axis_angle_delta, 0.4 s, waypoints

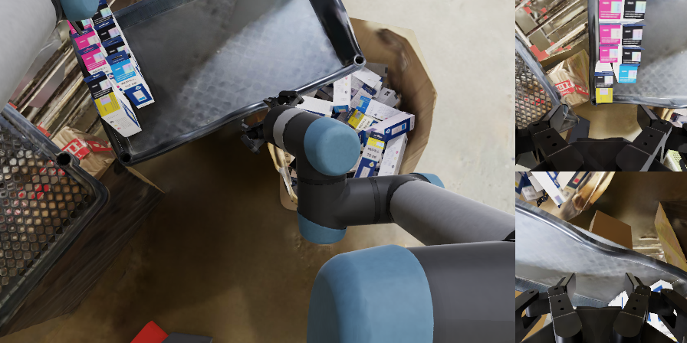R 640 91 163, 39 42 -82, -82 56 -11, 58. L 675 440 330, -10 -6 -99, 53 -85 0, 85. Camera 372 62 964, 19 2 -98, 12 -99 0

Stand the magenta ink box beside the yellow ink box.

right position: 6.5 -11.7 -18.7; rotation: -0.78 0.44 0.45 24.1; gripper: 5.8
left position: 0.0 0.0 0.0; rotation: -0.30 0.95 -0.06 0.1; gripper: 8.5
